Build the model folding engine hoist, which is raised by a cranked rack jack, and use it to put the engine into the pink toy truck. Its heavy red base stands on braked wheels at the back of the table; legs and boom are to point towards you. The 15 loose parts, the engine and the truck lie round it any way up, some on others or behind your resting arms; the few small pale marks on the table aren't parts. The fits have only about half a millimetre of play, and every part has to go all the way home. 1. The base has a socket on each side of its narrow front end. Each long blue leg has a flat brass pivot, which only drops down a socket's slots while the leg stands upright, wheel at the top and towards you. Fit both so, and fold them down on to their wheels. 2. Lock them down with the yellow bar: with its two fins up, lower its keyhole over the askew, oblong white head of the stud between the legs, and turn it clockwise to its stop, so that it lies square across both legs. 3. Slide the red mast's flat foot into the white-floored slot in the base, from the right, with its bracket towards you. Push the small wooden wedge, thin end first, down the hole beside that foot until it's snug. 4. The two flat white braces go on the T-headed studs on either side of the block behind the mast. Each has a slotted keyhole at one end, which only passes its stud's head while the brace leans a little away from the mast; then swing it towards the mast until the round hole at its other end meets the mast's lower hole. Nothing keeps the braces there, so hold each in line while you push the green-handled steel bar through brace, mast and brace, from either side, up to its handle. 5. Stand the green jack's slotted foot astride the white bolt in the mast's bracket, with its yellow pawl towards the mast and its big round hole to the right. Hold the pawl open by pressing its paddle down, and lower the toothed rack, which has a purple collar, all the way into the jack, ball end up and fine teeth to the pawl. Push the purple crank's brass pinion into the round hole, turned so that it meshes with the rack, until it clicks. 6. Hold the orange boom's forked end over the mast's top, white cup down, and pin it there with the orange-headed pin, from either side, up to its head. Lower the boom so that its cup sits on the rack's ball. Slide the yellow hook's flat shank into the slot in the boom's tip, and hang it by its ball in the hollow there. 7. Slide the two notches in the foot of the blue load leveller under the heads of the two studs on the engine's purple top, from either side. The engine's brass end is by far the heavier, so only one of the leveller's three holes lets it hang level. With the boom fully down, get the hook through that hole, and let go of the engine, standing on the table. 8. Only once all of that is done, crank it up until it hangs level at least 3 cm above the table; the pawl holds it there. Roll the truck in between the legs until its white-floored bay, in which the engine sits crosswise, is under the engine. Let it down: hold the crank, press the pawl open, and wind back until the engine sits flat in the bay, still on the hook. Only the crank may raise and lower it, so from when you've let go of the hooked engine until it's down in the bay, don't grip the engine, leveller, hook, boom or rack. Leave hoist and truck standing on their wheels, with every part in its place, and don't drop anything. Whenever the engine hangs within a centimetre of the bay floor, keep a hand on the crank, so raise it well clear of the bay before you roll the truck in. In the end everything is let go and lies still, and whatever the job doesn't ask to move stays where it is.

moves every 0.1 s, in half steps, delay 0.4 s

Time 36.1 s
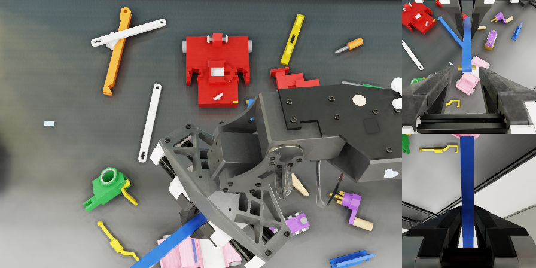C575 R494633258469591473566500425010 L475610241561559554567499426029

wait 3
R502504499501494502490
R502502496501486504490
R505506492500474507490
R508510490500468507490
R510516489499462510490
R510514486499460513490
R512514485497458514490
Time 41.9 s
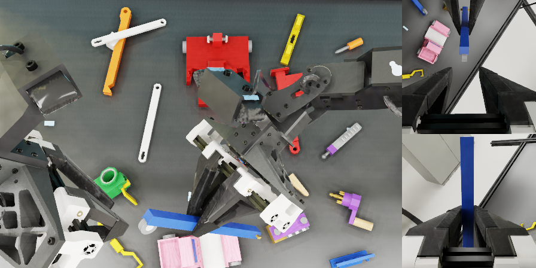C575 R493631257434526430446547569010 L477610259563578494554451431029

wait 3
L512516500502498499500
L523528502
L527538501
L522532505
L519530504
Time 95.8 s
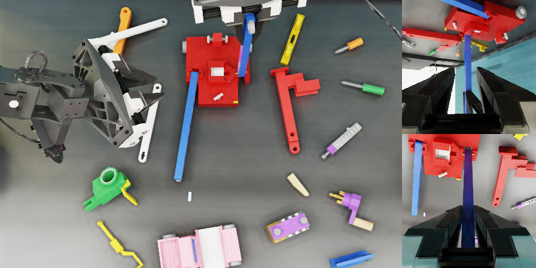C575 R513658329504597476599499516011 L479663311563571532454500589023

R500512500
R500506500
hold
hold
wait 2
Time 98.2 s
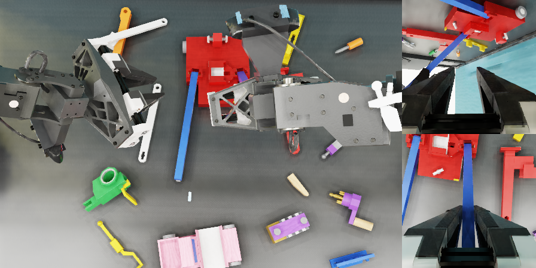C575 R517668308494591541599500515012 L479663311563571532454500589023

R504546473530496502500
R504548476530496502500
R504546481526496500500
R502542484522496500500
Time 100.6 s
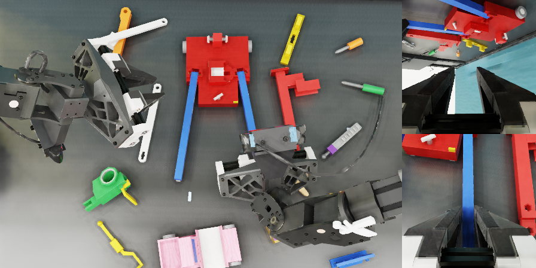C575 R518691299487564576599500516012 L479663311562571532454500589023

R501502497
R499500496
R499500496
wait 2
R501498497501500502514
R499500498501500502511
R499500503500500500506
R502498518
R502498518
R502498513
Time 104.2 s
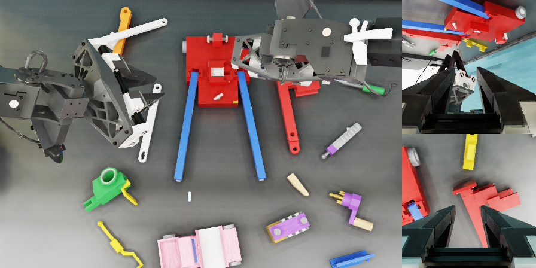C575 R531682329515596522597491476028 L479663311562571532454500589023

R497492533490508514500
R492490524494508513500
R489492519496506512500
R488492518497504509500
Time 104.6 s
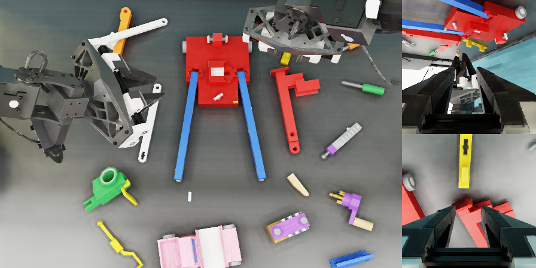C575 R534683335510599509595494471028 L479663311562571532454500589023

R491494520497504509500
R493494522497506509500
R493496522495506510500
R490496518497504509500
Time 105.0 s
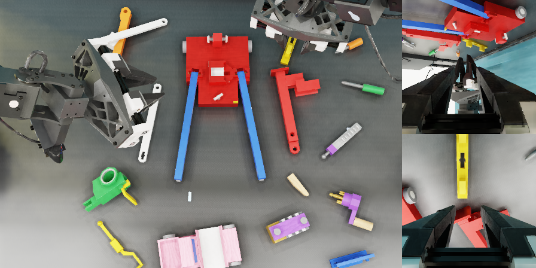C575 R536683339506600504594496467028 L479663311562571532454500589023

R487494513500504507500
R484494508502502506500
R484494505502500506500
R484494508502502506500
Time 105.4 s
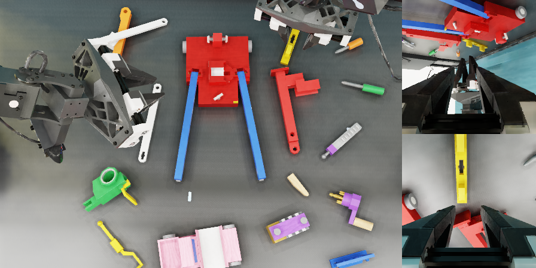C575 R537683341503600501594497465028 L479663311562571532454500589023

R483494506
R487496506
R492496503
R497498502
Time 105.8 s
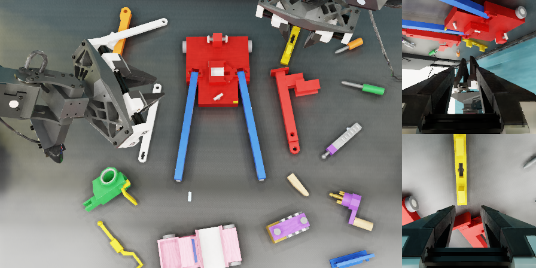C575 R537683342502600500594498465028 L479663311562571532454500589023

hold
hold
hold
R501518502
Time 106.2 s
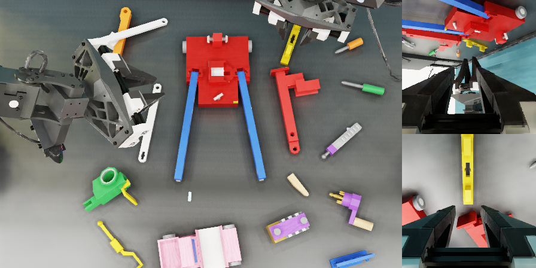C575 R536682342500600501593500464028 L479663311562571532454500589023

R504532502501498497500
R504530499
R508532497
R509532496
R511532495
R511528495
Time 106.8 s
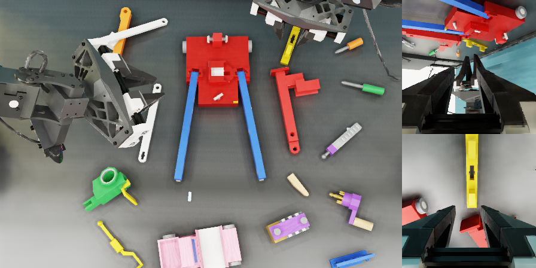C575 R535684343499600502593501464028 L479663311562571532454500589023

R512520492
R512520492
R512522492
R512524492
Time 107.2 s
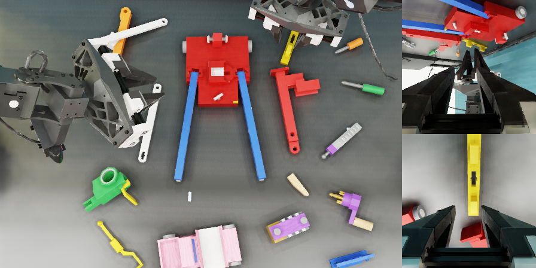C575 R534688344499600502594501465028 L479663311562571532454500589023

R510520493
R510516493
R513512494
R512510492
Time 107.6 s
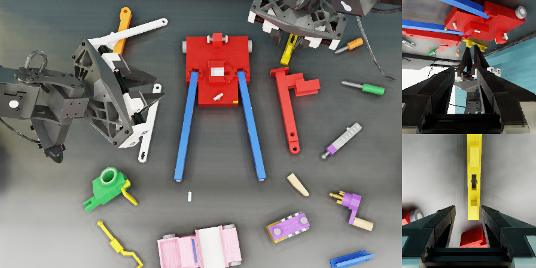C575 R534691344499600502594501465028 L479663311562571532454500589023

R513508494
R512510492
R512508492
R507504496
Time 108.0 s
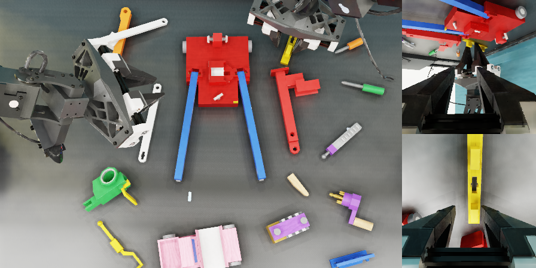C575 R534692344499600502594501465028 L479663311562571532454500589023

R507504496
hold
hold
hold
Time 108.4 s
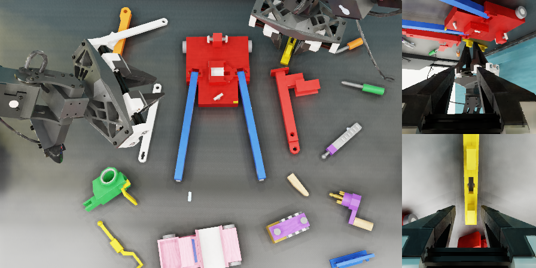C575 R535693343500600501594500465028 L479663311562571532454500589023

hold
R501500502500500500472
R500500500500500500472
R500500500500500500485
R500500500500500500493
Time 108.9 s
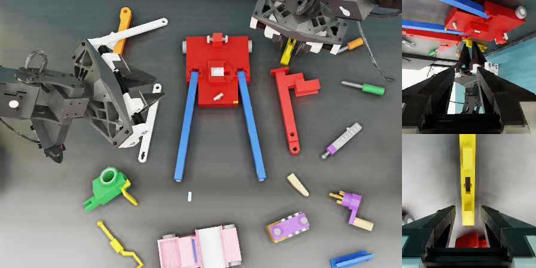C575 R536694343501600501594500465028 L479663311562571532454500589023

R498498501501500502493
R500500500501500502493
hold
hold
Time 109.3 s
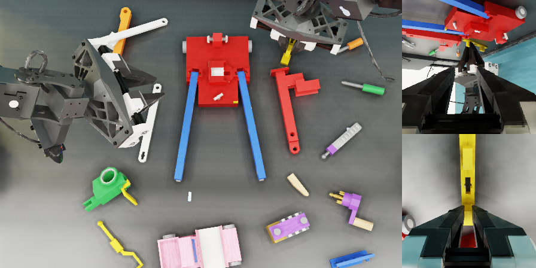C575 R536694343501600501594500465007 L479663311562571532454500589023

hold
hold
hold
hold
hold
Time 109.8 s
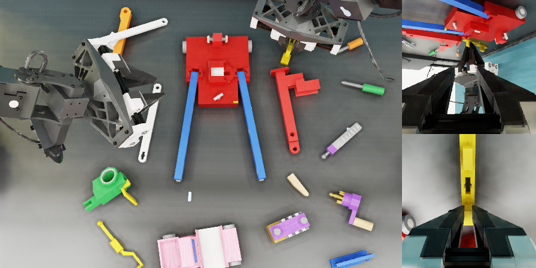C575 R536694343500600501594500465007 L479663311562571532454500589023

R498480501 L492500484
R498462501 L483500470
R483440492500504500493 L467502453
R466422489502512503493 L457500442
R466440491503510505493 L467502460
R450456475503514505493 L470502469
R434468464503522505493 L470504472
R433470463503522505493 L474502474
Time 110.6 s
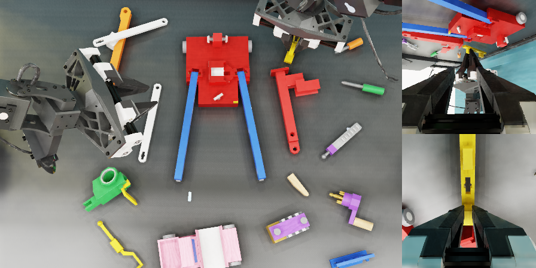C575 R537689342502600500593498462007 L476664307562571532453501588023

R427478457502520503493 L484502482
R427488457501526502493 L493502493
R429492458501524502493 L496502498
R427494454501522502493 L498500497
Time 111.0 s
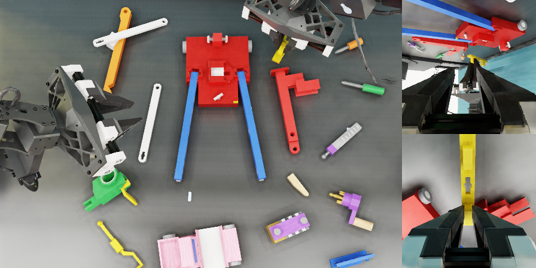C575 R530682338500600501587500451007 L470664301563571532454501589023

R423496452501522502493 L498502497
R425500451500522500493 L498502497
R429500451500520500493
R440502456500518500493
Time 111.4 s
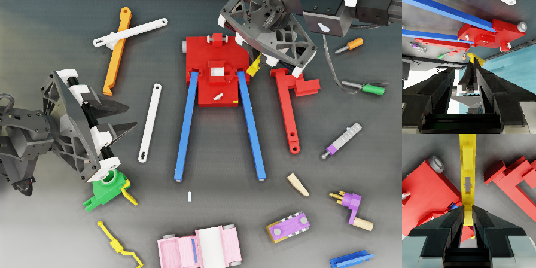C575 R519681330500600501578501437007 L469664300563571532454501589023

R450500463500516500493
R458500468500512500493
R467498476500506500493
R471498478500506500493
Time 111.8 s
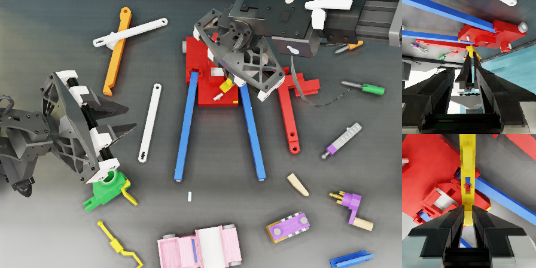C575 R509682323500600501568500427007 L469664300563571532454500589023

R474496481503506501493
R472496480
R474494481501504502493
R476496482
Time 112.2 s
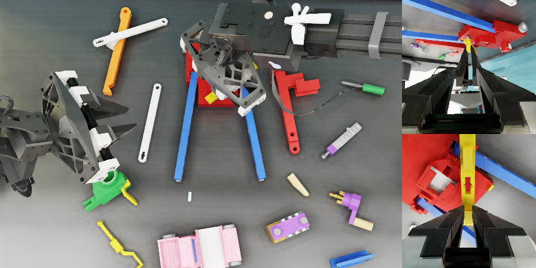C575 R503683318501600500562500422007 L469664300563571532454500589023

R476496482501504502493
R476494482501504502493
R481494486
R486494490
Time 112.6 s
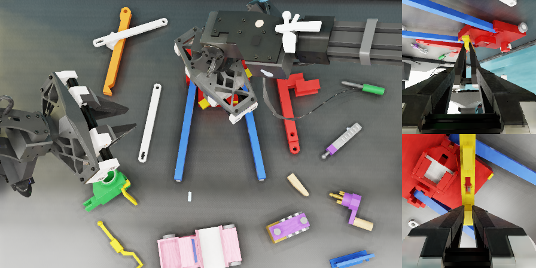C575 R501683316501600500559500419007 L469664300563571532454500589023

R488492493
R488492493
R488492493
R488492493
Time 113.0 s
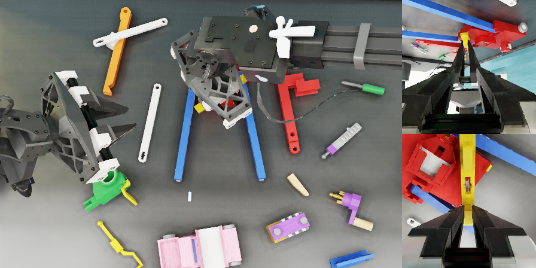C575 R499684314501600500557499418007 L469664300563571532454500589023

R491496494
R496496498
hold
hold
hold
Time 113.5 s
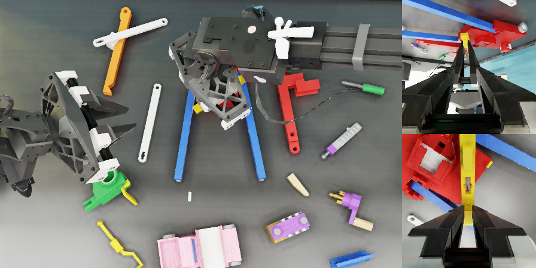C575 R498683314501600500557500418007 L469664300563571532454500589023

R500504500
R500506500
R500504500
R501504497
R501504497
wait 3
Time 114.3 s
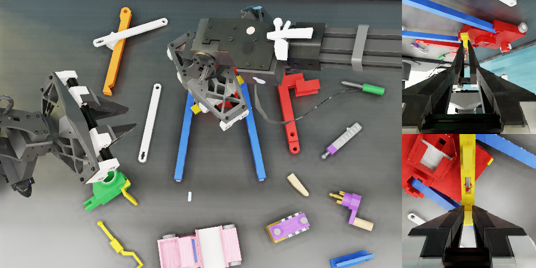C575 R498683314500600501557500418007 L469664300563571532454500589023

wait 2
R501504502
R501506502
R504506502
R504506502
R506506501
R505506504
R506508501
R506506501
R506504501
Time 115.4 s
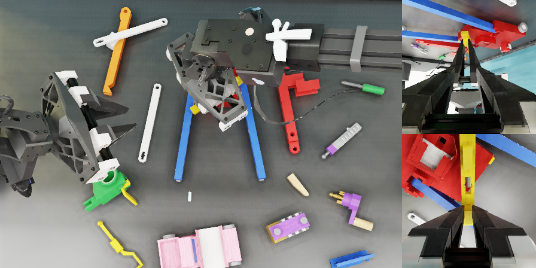C575 R497684314500600501557501418007 L469664300563571532454500589023

R506506501
R506506501
R506506501
R504506502
R501504502
R499504503
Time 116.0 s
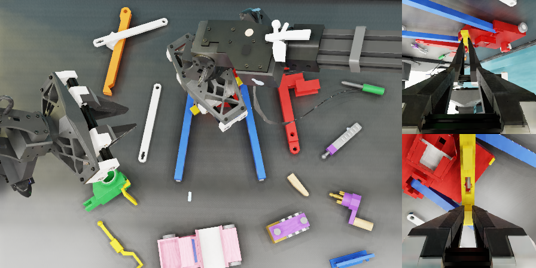C575 R498684314500600501557501418007 L469664300563571532454500589023

hold
hold
hold
hold
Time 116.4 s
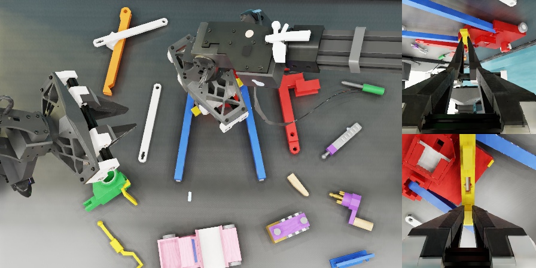C575 R498685314501600501557500418007 L469664300563571532454500589023

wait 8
R498504501499498503493
R501508502
R502512499
R503514501
R502514499
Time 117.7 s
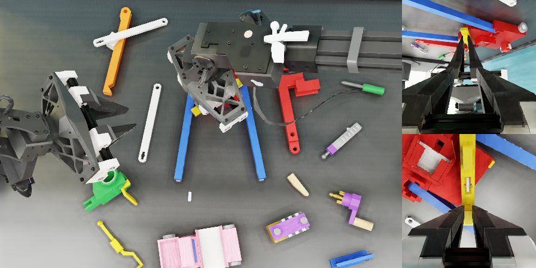C575 R498685314501600501557500418007 L469664300563571532454500589023

R502514499
R502512499
R503514501
R502512499
R502512499
R502512499
R503512501
R503512501
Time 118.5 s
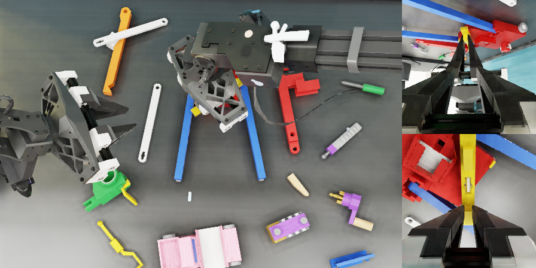C575 R498686314500600500558500418007 L469664300563571532454500589023

R502512499
R502512499
R502512499
R500510500
R502510499
R500494500499500503493
R500478500
R500480500
R498480501
R500482500
R500484500
R498488501
R498492501
hold
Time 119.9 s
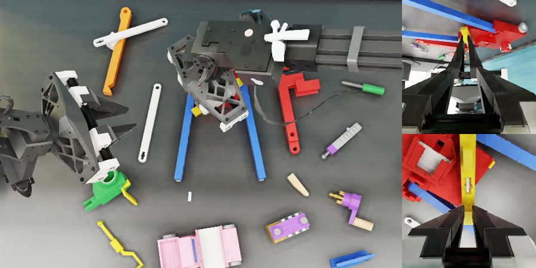C575 R498685314500600500558499418007 L469664300563571532454500589023

hold
hold
hold
hold
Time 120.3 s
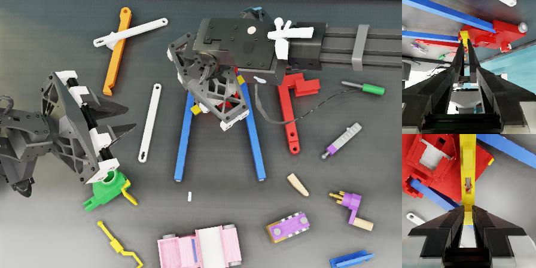C575 R498684314499600500558500418007 L469664300563571532454500589023

R503502501497500502493
hold
R503502501
R504508499
R503510498
R503508498
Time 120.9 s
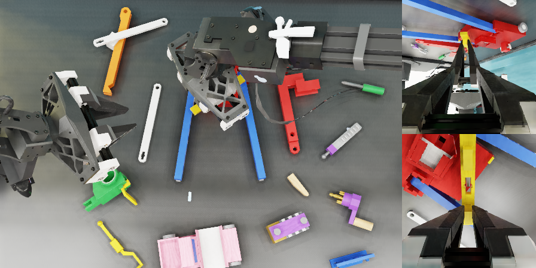C575 R497683314498600499558500418007 L469664300563571532454500589024

R503508498
R504510499
R503510498
R503510498
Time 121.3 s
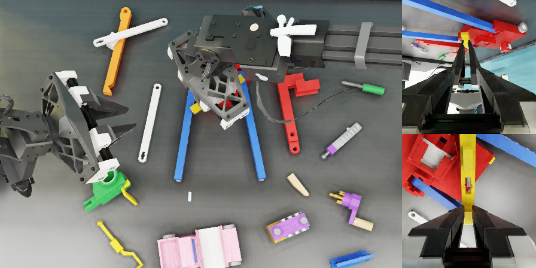C575 R498683314498600499558500418007 L469664300563571532454500589024

R502508499
R500508500
R501508502
R503510501
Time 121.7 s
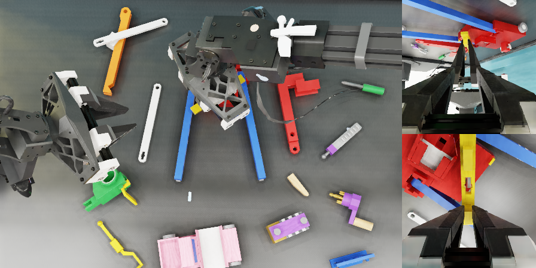C575 R498684314498600499558500418007 L469664300563571532454500589024

R503510501
R500508500
R501508502
R500508500500500500493
R501510502
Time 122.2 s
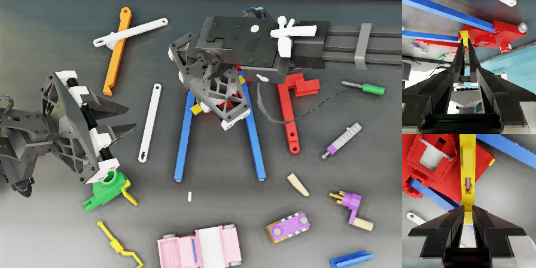C575 R498684314497600499558501419007 L469664300563571532454500589024

R498504501
R500502500
hold
hold
R499506498
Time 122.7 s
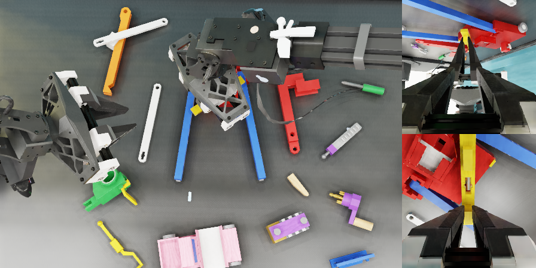C575 R498685314497600499558501418007 L469664300563571532454500589024

R501510497502500499493
R499512498
R502514499
R500508500
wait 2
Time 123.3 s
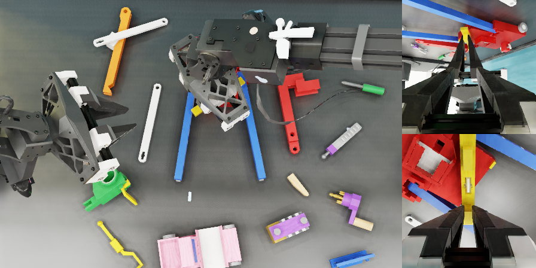C575 R498686314498600499558500418007 L469664300563571532454500589024

hold
hold
hold
hold
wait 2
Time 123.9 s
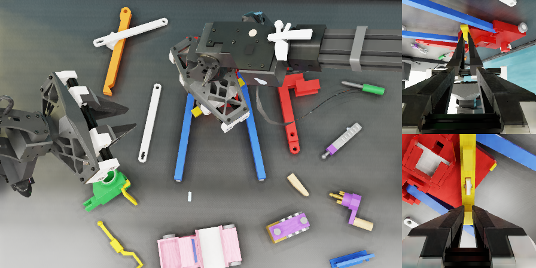C575 R498687314498600499558501418007 L469664300563571532454500589024

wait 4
R498500501500508500493
R498502501500518500493
R496498505500530500493
R495500510500538500493
R496500512500542500493
R496500512500544500493
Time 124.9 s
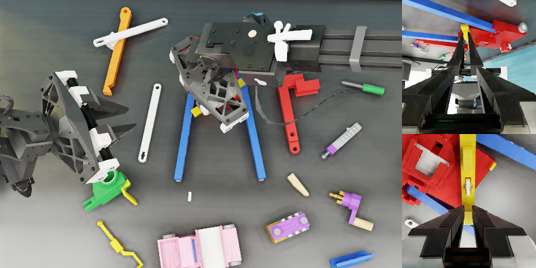C575 R498687314498600499555501416007 L469664300563571532454500589024

R496500512500544500493
R497498514500546500493
R499500510499540498493
R499500510499536498493
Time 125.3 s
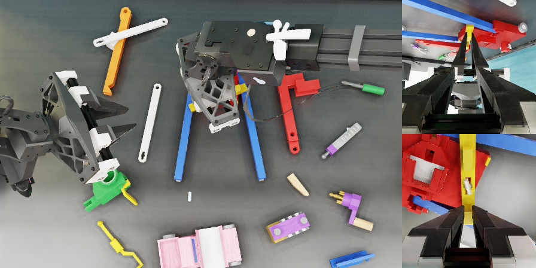C575 R497687315497600501534501406007 L469664300563571532454500589024

R501498509500528500493
R501498509500522500493
R501500504497512499493
R499498506498508501493
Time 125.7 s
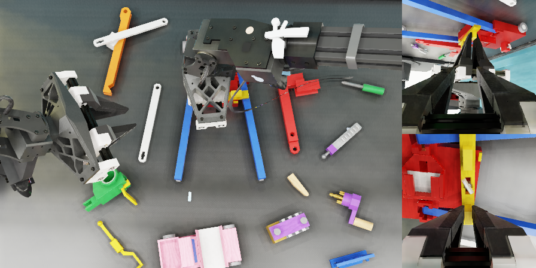C575 R497687317498600501509502400007 L469664300563571532454500589024

R501500504497506499493
hold
hold
hold
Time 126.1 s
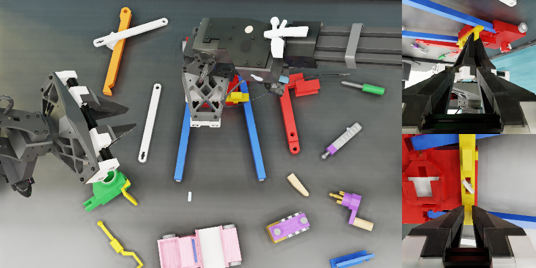C575 R497687317498600502499502400007 L469664300563571532454500589024

hold
hold
hold
hold
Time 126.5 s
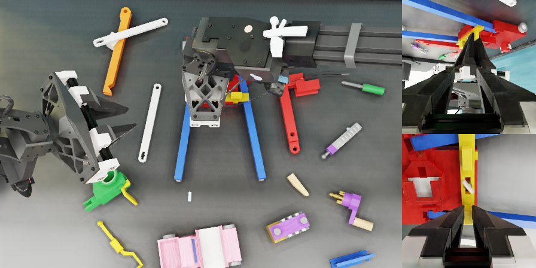C575 R497687317498600502498502400007 L469664300563571532454500589024

hold
R501500502501500502514
R501500502501500502510
R501500502500498500507
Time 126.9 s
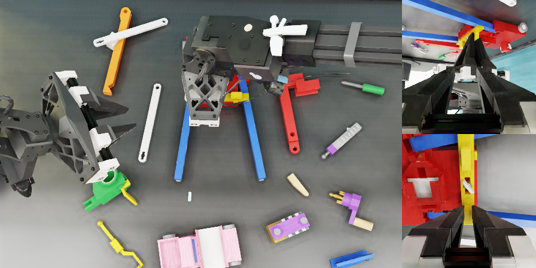C575 R497687317498600501497501400007 L469664300563571532454500589024

R503498498
R502498496
R501498497
R499498496
hold
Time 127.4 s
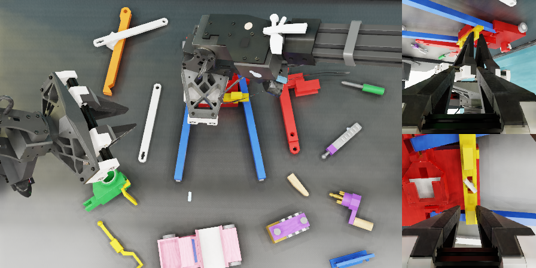C575 R496687318497600501495501400017 L469664300563571532454500589024

hold
hold
R502478496
R500456493501498502500
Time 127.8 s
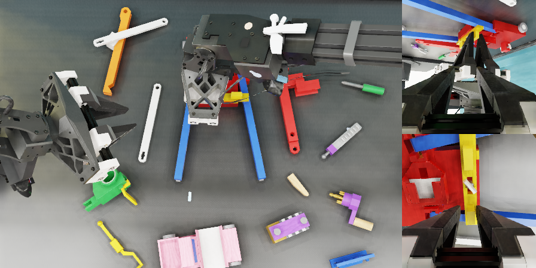C575 R496687318498600501496501400017 L469664300563571532454500589024

R509440492504490499500
R514434488509480499500
R526452485512468497500
R537474483516460495500
R543494482515458490500
